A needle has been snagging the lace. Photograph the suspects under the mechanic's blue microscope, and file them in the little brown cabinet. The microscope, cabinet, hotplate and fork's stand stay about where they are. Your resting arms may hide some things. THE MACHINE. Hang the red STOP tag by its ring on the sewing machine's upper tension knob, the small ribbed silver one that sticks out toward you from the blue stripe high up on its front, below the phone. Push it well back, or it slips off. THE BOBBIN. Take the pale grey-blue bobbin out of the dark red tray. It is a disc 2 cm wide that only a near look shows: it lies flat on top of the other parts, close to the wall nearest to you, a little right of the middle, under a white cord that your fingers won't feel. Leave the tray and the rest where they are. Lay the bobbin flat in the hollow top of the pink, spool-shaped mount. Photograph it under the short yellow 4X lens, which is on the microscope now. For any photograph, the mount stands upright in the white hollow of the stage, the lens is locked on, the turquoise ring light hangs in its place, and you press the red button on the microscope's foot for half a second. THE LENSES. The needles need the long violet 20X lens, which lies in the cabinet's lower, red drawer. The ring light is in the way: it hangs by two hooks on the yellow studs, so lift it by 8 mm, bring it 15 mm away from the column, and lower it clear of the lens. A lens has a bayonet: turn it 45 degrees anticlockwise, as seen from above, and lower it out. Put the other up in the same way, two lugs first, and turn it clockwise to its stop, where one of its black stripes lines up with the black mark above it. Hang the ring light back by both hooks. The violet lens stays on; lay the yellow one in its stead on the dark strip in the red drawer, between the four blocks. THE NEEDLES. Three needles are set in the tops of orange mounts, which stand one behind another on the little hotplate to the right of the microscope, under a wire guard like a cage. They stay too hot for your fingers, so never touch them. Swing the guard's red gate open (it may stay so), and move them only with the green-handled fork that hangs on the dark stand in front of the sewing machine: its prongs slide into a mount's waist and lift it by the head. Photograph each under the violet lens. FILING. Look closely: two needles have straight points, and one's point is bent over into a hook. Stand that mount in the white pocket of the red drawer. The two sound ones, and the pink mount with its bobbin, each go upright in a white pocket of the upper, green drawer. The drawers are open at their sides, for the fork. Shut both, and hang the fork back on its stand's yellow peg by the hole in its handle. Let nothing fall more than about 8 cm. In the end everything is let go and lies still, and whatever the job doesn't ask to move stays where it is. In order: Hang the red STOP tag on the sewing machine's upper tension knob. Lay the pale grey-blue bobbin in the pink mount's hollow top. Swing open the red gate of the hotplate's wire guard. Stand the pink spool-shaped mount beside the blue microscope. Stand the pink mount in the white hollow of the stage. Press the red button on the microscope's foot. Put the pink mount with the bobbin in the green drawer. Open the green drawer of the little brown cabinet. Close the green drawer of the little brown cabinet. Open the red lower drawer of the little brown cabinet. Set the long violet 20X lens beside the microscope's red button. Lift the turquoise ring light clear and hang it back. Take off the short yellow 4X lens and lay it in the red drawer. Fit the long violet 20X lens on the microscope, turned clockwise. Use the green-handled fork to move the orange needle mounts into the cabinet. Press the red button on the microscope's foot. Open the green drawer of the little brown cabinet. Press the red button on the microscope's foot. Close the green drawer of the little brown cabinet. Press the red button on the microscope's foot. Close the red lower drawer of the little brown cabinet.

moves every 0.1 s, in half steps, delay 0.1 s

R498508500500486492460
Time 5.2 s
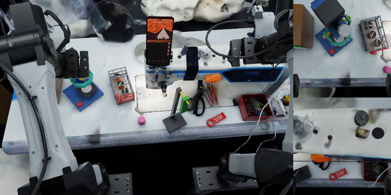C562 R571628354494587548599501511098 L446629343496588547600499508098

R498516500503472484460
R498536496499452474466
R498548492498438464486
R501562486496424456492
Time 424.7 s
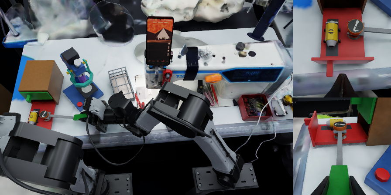C562 R440693334404525509508498600022 L399681313499574567600500502000

hold
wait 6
R498508498
R498518494
R498516494
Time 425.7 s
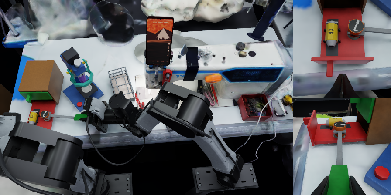C562 R441694334404525509509499600022 L399681313499574567600500502000

R498508496
R498496498
R496496498
R496496498
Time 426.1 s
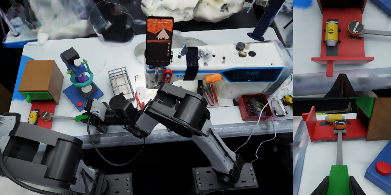C562 R441696334404526509509499600022 L399681313499574567600500502000

R498498498
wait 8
R502498498
R504496498
R504496498
R504498498
R504498498
R504496500
R502496500
R500494500
R500494500
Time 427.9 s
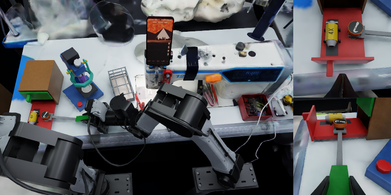C562 R441696334404526509509499600022 L399681313499574567600500502000

R500494500
R500494500
R500494500
R500494500
R500496500
R500496500
R504496500
R506496500
R506496500
R502496500
R500496500
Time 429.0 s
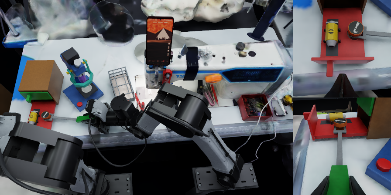C562 R442696333404526509509499600022 L399681313499574567600500502000

R498496500
hold
R498496500
hold
hold
R498496500
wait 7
R502498500
R506498500
R506498500
R506500500
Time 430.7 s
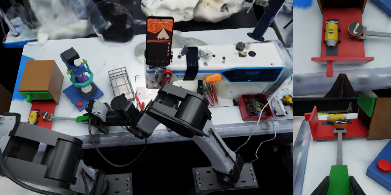C562 R442695333404525509509499600022 L399681313499574567600500502000

R506504500
R506506500
R506506500
R506506502
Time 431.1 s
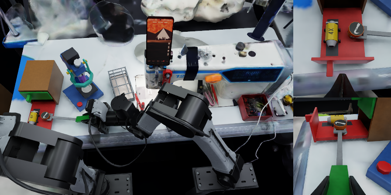C562 R442695333404525509509499600022 L399681313499574567600500502000

R504504502
hold
hold
hold
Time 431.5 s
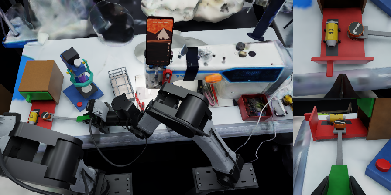C562 R443695333404525509509499600022 L399681313499574567600500502000

hold
R502502500
R504502500
R504502498
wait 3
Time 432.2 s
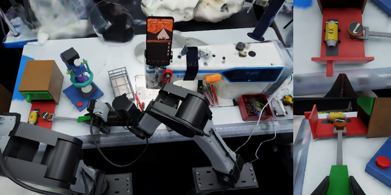C562 R443696333404526509509499600022 L399681313499574567600500502000

hold
R502500500
R506500498
R506500498
R504500500
hold
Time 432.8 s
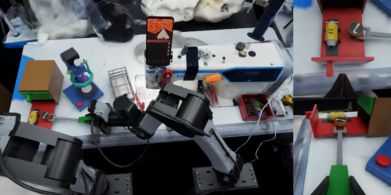C562 R444696333404526509509499600022 L399681313499574567600500502000

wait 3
R504500500
R506500500
R506500500
hold
hold
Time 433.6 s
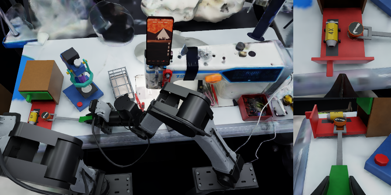C562 R445696333404526509509499600022 L399681313499574567600500502000

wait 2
R504500498
R506500498
R506500498
hold
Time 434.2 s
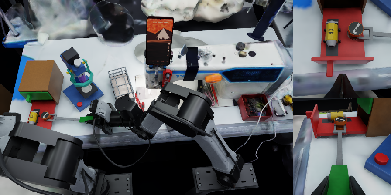C562 R445695333404526509509499600022 L399681313499574567600500502000

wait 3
R504500502
R506500500
R506500500
hold
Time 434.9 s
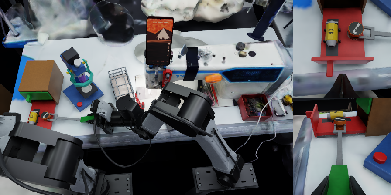C562 R446695333404526509509499600022 L399681313499574567600500502000

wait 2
R502502500
R506502500
R506502500
hold
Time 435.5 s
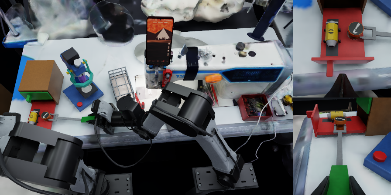C562 R447696333404526509509499600022 L399681313499574567600500502000

hold
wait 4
R512496499498500496490
R526492499496502494490
R546476496496508494490
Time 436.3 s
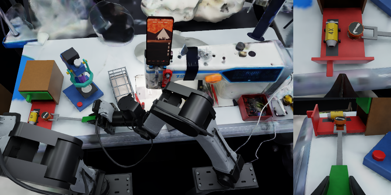C562 R449694333404526509509499600022 L399681313499574567600500502000

R560468495494514494490
R572470493494526492490
R578472500492540490490
R598472501492560490490
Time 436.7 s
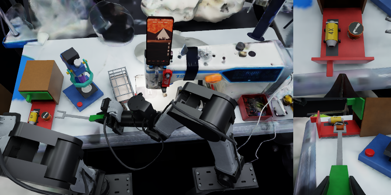C562 R458686331405526515515499599022 L399681313499574567600500502000

R614470499492574490490
R617474492496584494490
R614478497498594500490
R582504492496582500490
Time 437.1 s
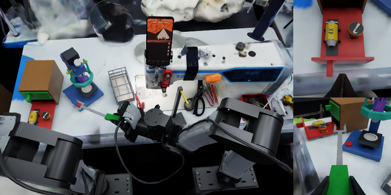C562 R474677326413525542543498590022 L399681313499574567600500502000

R559524485492570498490
R539532490494552496490
R530530495496538496490
R526528509496528494490
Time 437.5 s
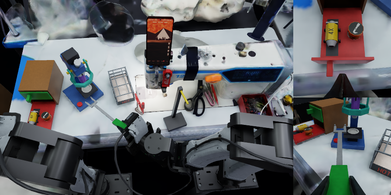C562 R480675319425524562564500577022 L399681313499574567600500502000

R519528511496520492490
R514528507496514492490
R510528502498508492490
R506526500498506492490
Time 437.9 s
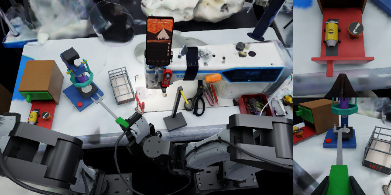C562 R482675321431523568570501571021 L399681313499574567600500502000

R506526500498506492490
R506520500498504494490
R504512500
R502508500
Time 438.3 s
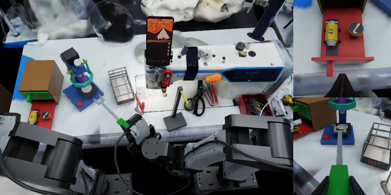C562 R483678321432525569572500570022 L399681313499574567600500502000

R502506500
R500504500
hold
hold
